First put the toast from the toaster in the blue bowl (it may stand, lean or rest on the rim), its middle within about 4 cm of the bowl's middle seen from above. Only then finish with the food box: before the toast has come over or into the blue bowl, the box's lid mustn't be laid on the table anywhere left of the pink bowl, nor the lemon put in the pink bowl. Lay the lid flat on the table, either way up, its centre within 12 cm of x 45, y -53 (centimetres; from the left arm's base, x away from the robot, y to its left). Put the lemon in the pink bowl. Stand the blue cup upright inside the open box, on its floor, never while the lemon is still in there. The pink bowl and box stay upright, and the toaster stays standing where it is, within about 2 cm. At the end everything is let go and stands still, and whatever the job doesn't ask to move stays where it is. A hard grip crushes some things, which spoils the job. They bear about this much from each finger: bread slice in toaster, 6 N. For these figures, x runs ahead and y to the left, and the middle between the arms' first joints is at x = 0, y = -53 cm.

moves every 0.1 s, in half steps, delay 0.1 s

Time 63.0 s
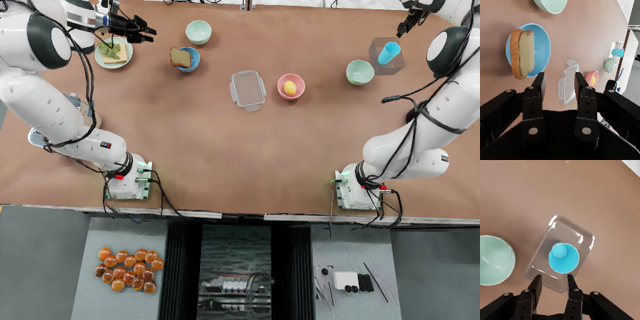C573 R690724472512599507584486553039e650622358 L409721464579559518557419513039e375613355

hold
hold
hold
hold
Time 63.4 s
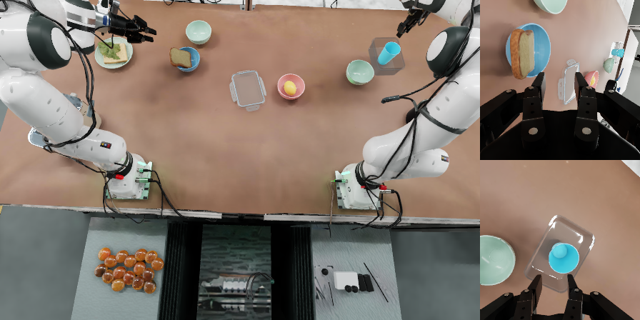C573 R690724472512599507584487553039e650622358 L409721464579559518557419513039e375613355

hold
hold
hold
hold
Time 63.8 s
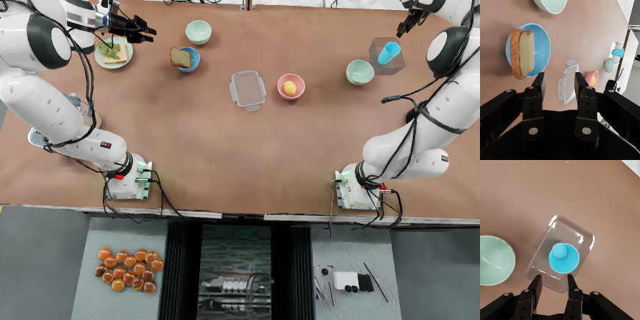C573 R690724472512599507584487553039e650622358 L409721464579559518557419513039e375613355

done
